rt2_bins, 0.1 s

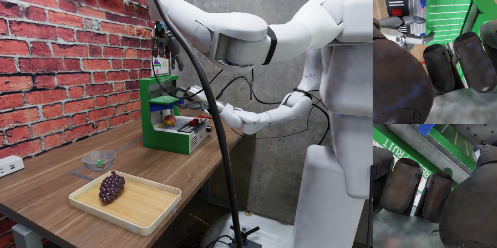R 570 70 230, 96 7 -28, -29 9 -95, 37, tips -21 -133 248, -19 -179 249, -3 -137 150, 18 -140 143, 34 -152 127. L 504 192 381, -7 -12 -99, 80 -60 1, 73, tips -55 125 240, -56 210 239, -19 146 142, 0 150 131, 19 159 122. Camera 42 970 418, 45 -85 -28, -88 -47 0

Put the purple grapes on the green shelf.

0 127 128 128 128 128 128 147 128 128 128 128 128 128 128 128 128 128 128 128 128 128 128 128 128 128 128 128 128 52 128 128 128 128 128 128 128 128 128 128 128 128 128 128 128
